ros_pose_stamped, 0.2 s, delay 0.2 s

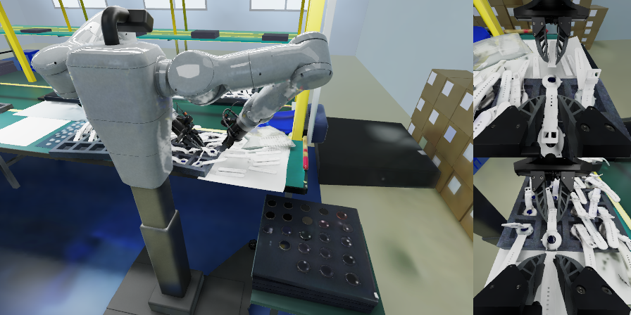R 252 -192 59, 4 60 -80, 100 -8 -1, 19. L 262 -89 50, -6 -74 -67, -100 8 0, 19. Camera -600 -436 612, 81 17 -56, 21 -98 0
right_pose: {position: {x: 0.2525, y: -0.1922, z: 0.0589}, orientation: {x: -0.698, y: -0.641, z: -0.233, w: 0.220}}
right_gripper: {position: 0.0189}
left_pose: {position: {x: 0.2615, y: -0.0891, z: 0.0503}, orientation: {x: 0.618, y: -0.672, z: 0.278, w: 0.299}}
left_gripper: {position: 0.0193}

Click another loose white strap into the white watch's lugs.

right_pose: {position: {x: 0.2524, y: -0.1913, z: 0.0595}, orientation: {x: -0.696, y: -0.641, z: -0.234, w: 0.221}}
right_gripper: {position: 0.0000}
left_pose: {position: {x: 0.2609, y: -0.0926, z: 0.0464}, orientation: {x: 0.618, y: -0.672, z: 0.278, w: 0.299}}
left_gripper: {position: 0.0000}
